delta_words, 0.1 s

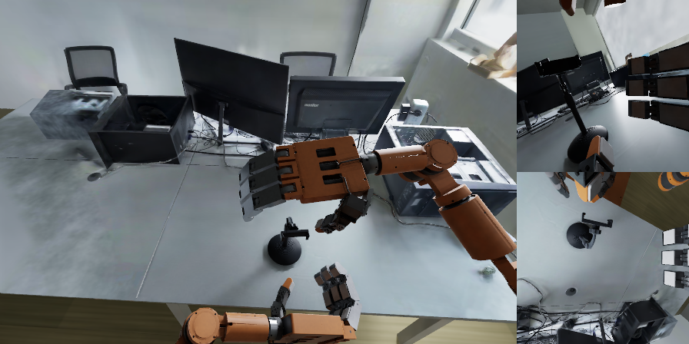R 103 462 353, 14 96 23, 71 7 -70, 114, tips -129 -30 147, -226 -162 111, -204 -195 108, -176 -221 95. L 122 678 289, -18 1 98, 89 -42 16, 61, tips -134 57 131, -155 126 130, -129 152 129, -104 177 117. Base. Camera 764, 0 68 73, 100 -1 0

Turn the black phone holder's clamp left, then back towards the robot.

R right 0t500500500i500500500m501500501r500500500 L right 0 close 1t500500500i500500500m500500500r500500500 B510503500
